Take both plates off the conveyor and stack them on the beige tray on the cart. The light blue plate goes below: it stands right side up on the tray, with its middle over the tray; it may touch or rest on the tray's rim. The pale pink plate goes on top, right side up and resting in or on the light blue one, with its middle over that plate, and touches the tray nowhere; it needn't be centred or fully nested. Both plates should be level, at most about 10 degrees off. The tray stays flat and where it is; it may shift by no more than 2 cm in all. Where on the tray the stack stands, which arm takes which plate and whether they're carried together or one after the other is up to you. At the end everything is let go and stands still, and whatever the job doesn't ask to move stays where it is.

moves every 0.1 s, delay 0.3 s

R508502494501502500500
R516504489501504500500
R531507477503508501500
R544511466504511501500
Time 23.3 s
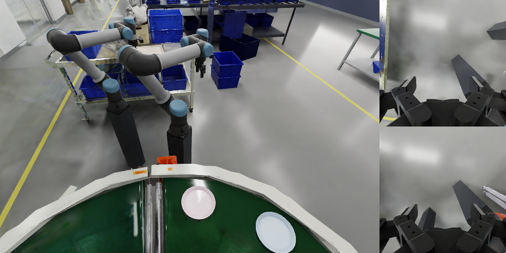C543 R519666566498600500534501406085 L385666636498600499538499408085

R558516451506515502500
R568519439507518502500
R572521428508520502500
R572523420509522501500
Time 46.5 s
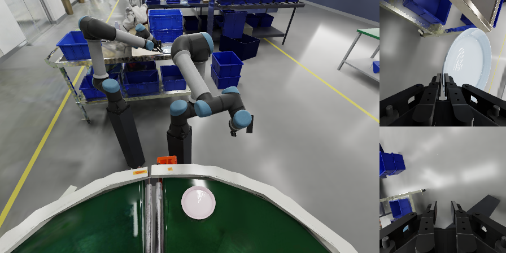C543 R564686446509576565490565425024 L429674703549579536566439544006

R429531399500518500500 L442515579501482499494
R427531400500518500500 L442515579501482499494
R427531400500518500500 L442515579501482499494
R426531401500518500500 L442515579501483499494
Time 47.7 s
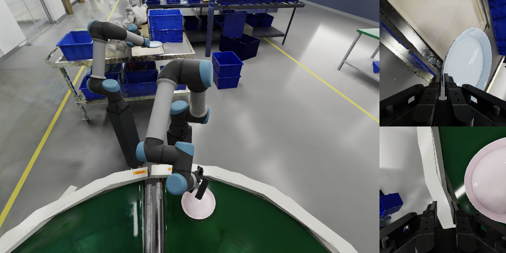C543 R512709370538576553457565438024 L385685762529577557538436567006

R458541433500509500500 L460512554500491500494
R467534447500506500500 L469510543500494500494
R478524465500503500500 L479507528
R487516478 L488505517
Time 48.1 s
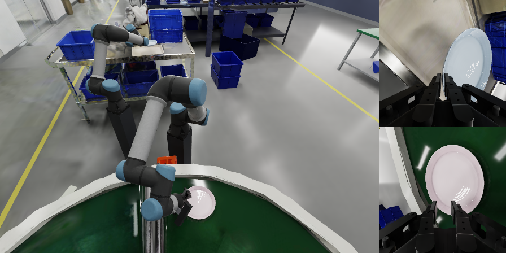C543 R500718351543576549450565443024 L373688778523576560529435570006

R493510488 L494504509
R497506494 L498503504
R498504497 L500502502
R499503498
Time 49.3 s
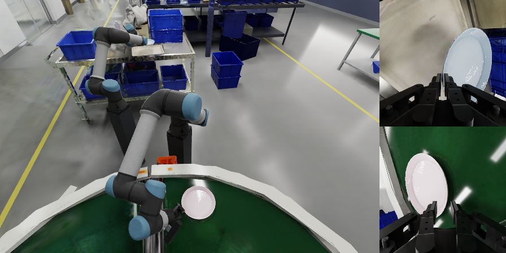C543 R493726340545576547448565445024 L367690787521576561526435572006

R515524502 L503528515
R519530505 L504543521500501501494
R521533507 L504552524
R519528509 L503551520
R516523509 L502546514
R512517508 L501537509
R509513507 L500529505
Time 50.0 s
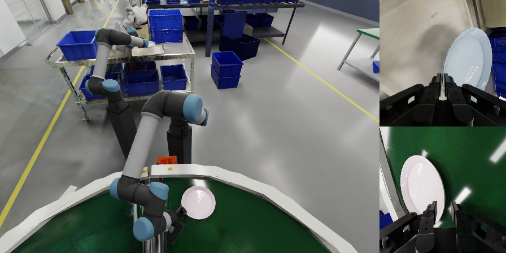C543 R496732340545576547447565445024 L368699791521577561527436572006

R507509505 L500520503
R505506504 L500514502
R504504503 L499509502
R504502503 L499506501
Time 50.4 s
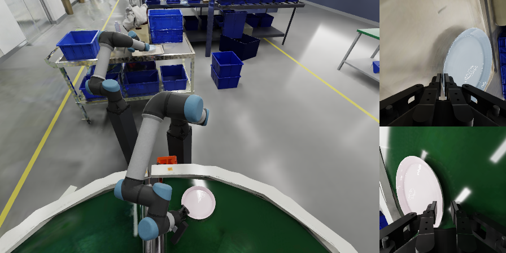C543 R499736342545576546447565445024 L368709793521577561528436572006

R503502502 L499504501
R502501502 L499503500
R502500501501500500476 L499502500
R501500500500500500476
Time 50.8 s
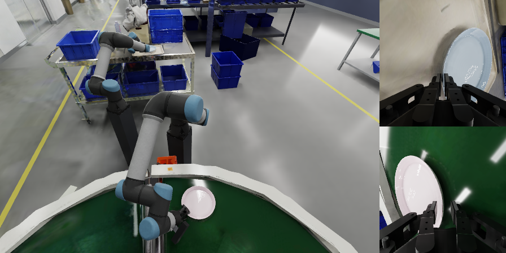C543 R499737342545576547448565445024 L368711793521577561528436571006

R501500500500500500476
hold
R500500499500500500483
hold
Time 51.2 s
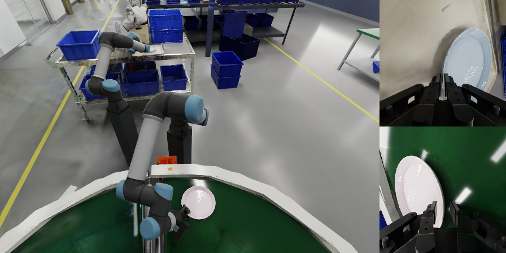C543 R500738343545576547448565445017 L368711793521576561528436571006

R499499499500500500495
R499499499500500500495
hold
hold
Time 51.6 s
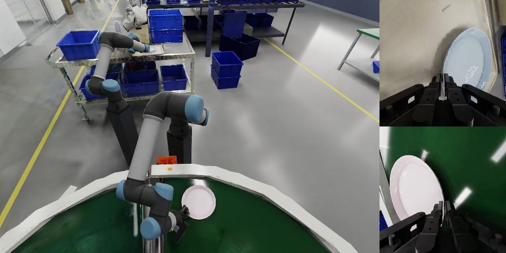C543 R500738343545576547448565445005 L368712793521576561528436571006

R499495499 L500500500500500500514
R499491500
R499478500 L500499500500500500510
R500466500 L500499500500500500510
R503447504 L499495497
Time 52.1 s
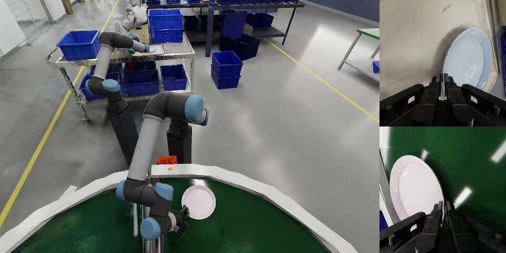C543 R500737343545576547448565445005 L368712793520576561528436571006

R506431508 L498491493
R518427528499497501495 L496480484
R531428546499493501495 L494470476
R543440566499489500495 L499458461500501500508
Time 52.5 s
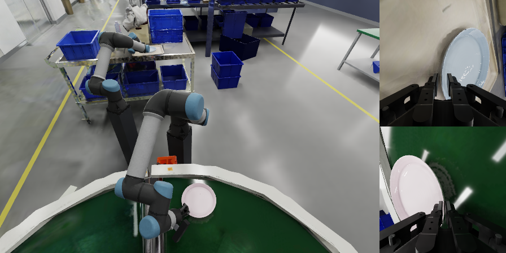C543 R500731343545575548448566446005 L368712793520577561528436571016

R553453581500486500495 L504449447500502500508
R558464591500485500495 L517450436500506500508
R561471596500484500495 L529453428501510500508
R562475598500483500495 L540459424501514500500
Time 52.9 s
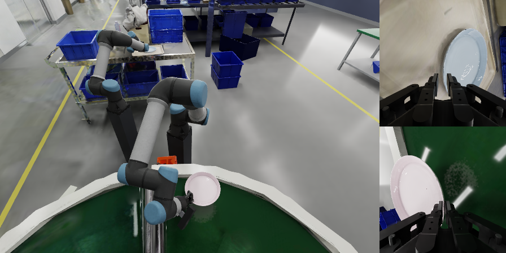C543 R506715352543576549450565443005 L367707788520577561528436572016

R562476599500483500495 L547463422501517500500
R562477599499483500495 L552467421501518499500
R562478599499483500495 L554469420500518499500
R562478600499483500495 L555470420500518499500
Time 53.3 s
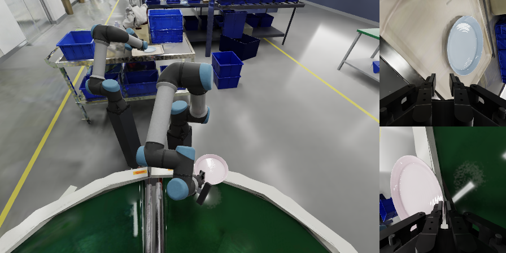C543 R521707374536575555458566437005 L372696772524577559533436570024

R562478600500483500495 L556470420500518499500
R561478600500483500495 L556471420501519499500
R561478601500483500495 L556471420501519499500
R559478602500483500495 L556471419501519499500
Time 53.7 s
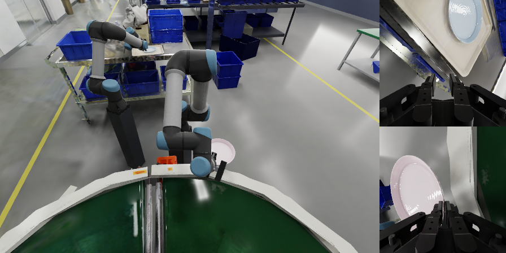C543 R536701398528576559467566432005 L384689753533577555542436565024

R558478602500483500495 L556471419500519499500
R556478603500484500495 L555472419500519499500
R554478604500484500495 L555472419500519499500
R551478606500484500495 L555472419500519499500
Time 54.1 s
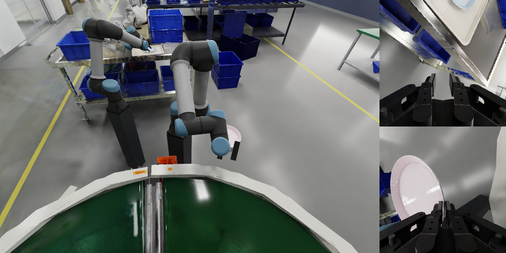C543 R551696421520575563477566428005 L397683734541577549551436557024

R549478607500483500495 L555472419500519500500
R545478609500483500495 L555473419500518500500
R542477610500483500495 L554473418500518500500
R536477612500483500495 L554473418500518499500
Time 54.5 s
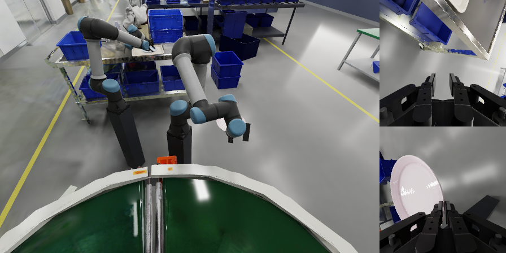C543 R564691446511575565487566426005 L410677715549577542559436549024

R531477613500484500495 L554473418500519499500
R522477615500484500495 L554473418500519499500
R514478616500484500495 L554473418500519499500
R500478616500483500495 L553473418500519499500
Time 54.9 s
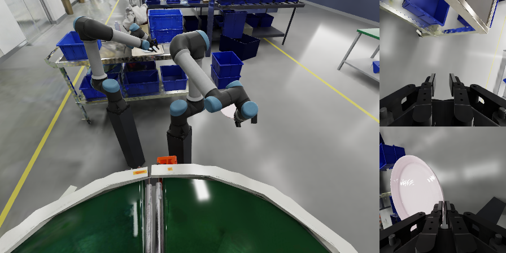C543 R575685471501575566498566425005 L423671697554577534566436540024

R489478616500483500495 L553473418500519500500
R477478614500483500495 L553473418500519500500
R467477612500483500495 L553473418499519500500
R458477610500483500495 L553473418499518500500
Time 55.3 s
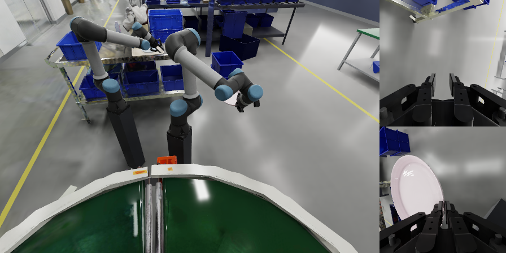C543 R579680499492576565508566425005 L436664678559576526571435529024

R452477607500483500495 L552473418499518499500
R446478605500484500495 L553473418500518499500
R442478602501484500495 L553472418500518499500
R438478600501484500495 L553471418500518499500
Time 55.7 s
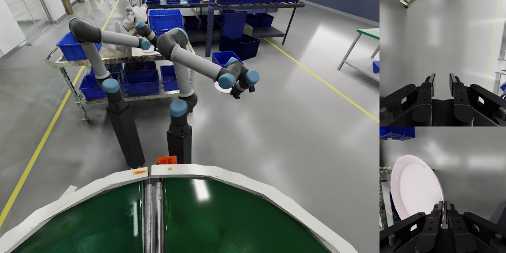C543 R573674526483576563519565427005 L449659659562577516575436518024

R435478598501483500495 L553471418500518499500
R432478597500483500495 L552471418500518499500
R430479595500483500495 L552471418500518499500
R434480587500486500495 L548472424500516499500
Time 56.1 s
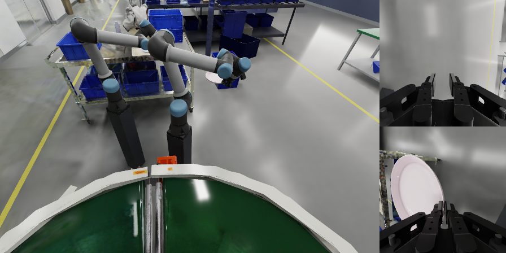C543 R560669551475575561529566430005 L462653640564577506576436507024

R438481579500489500495 L545474430500513499500
R449484564500493499495 L536479443500509500500
R459486550500495499495 L529483455499506500500
R472490533 L520488469499503500500
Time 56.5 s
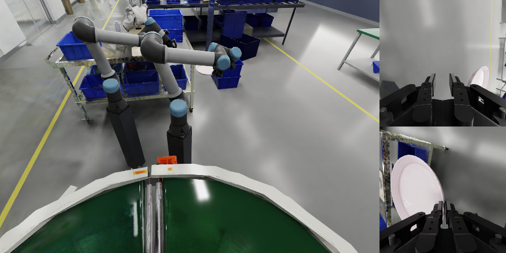C543 R544664573466575557537566435005 L475647621565576497576435496024

R483493520 L513492480
R491495511 L507495489
R495497506 L504496493
R498498503 L503497496
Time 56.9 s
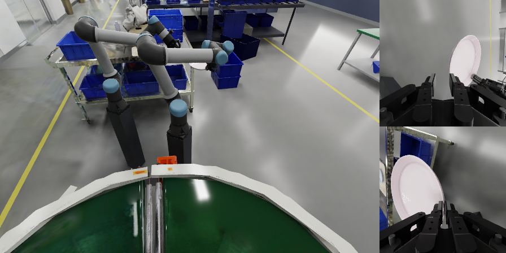C543 R533661586463575555541566436005 L482643610564576493576435492024

R499498501 L502497497
L501498499
hold
hold
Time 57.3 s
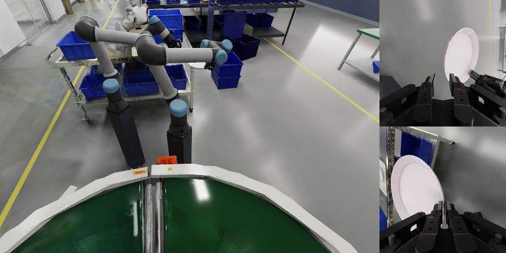C543 R532660588463575554541566437005 L483642608564576492576435492024

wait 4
L509511502502500501500
L519521504504500502500
L528530506505500503500
L534536506506501504500
L533535504505501503500
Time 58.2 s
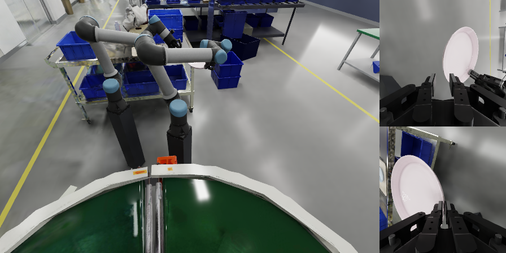C543 R532660588464576555542566437005 L484642608564576492576435492024

L530532503505501503500
L524526501503500502500
L520521500
L514515499
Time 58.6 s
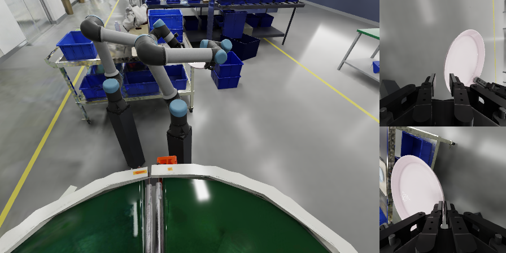C543 R532660588464576555542566437005 L491650609562579495578438489024

L511510499
L507506499
L505503499
L503501499
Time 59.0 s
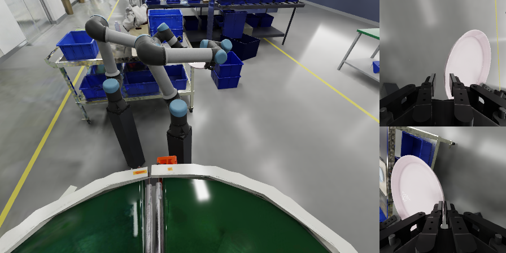C543 R532660588464576555542566437005 L496656610560580497579440488024

L502500498
L502499498
L501499498
L501499499500500500476
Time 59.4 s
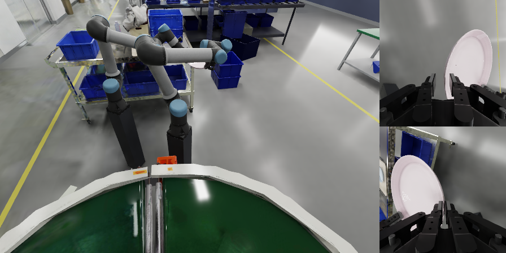C543 R532660588464575555542566437005 L497657610560580497579440488024

L501499500500500500476
L500500501500500500476
hold
L499501501500500500490
L499501501500500500494
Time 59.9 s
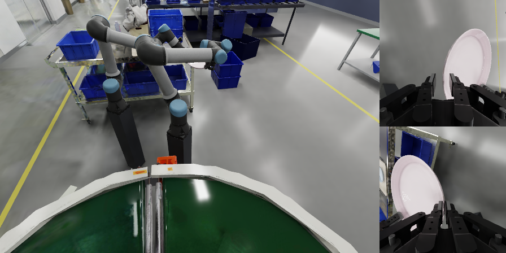C543 R532660588464575555541566437005 L497657609561579497579440488017

L499501501500500500494
R500500500500500500514 L499501501500500500494
R500500500500500500507
R500500500500500500515
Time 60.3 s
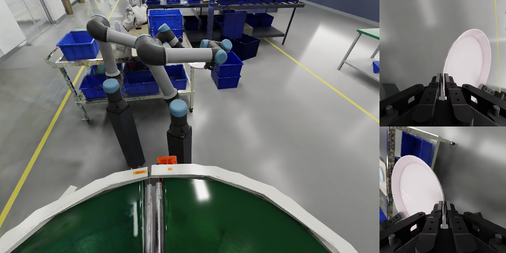C543 R532660588464575555541566437005 L497657609561579497579439488006

R500499500500500500515
R502495497500500500516
R504491494500500500508
R509481486500500500509 L497500504
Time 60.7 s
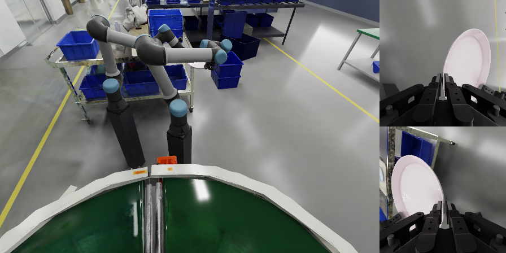C543 R532660588464576555541566437012 L497657609561579497579439487006

R514471478 L494501509500498500494
R518461471 L486502520500496500494
R521454466 L479503530500493499494
R520455466 L468505546500490499494
